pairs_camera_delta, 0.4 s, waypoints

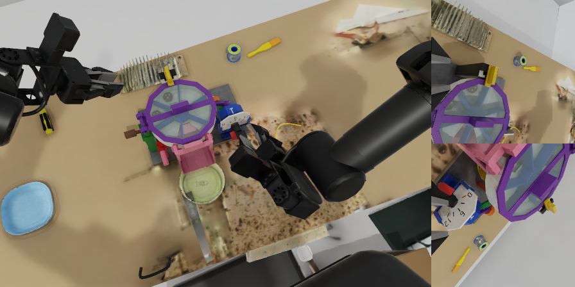R 84 -21 709, -31 -61 73, 61 -72 -34, 31. L -231 -137 657, 58 -12 81, 57 77 -30, 26. Camera 822, 0 -36 -93

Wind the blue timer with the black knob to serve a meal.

R: position x=+2 y=+43 z=+62 rotation rx=+21.6 ry=+9.8 rz=-1.9 grip=+2 | L: position x=+0 y=+0 z=+0 grip=+1
